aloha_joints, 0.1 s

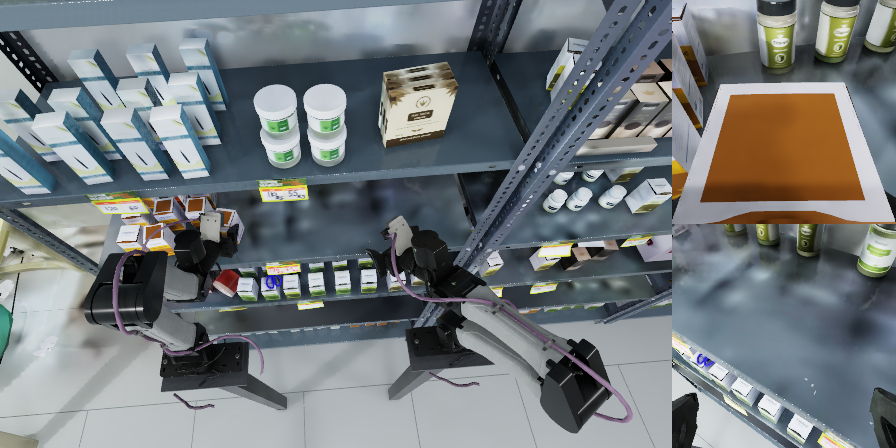R joints 32 38 14 -5 -1 -1, 229 -163 155, 74 48 -48, 55 -84 0, 89. L joints -2 90 11 57 12 4, 347 265 98, 90 -23 -37, -24 -97 1, 56. Camera -190 -27 974, 51 -2 -86, -7 -100 -2
[-0.034, 1.575, 0.197, 0.988, 0.201, 0.069, 0.62, 0.554, 0.655, 0.248, -0.091, -0.020, -0.013, 1.00]

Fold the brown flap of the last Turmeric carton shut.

[0.072, 1.560, 0.143, 1.021, 0.169, 0.065, 0.56, 0.553, 0.648, 0.254, -0.100, -0.011, -0.005, 1.00]
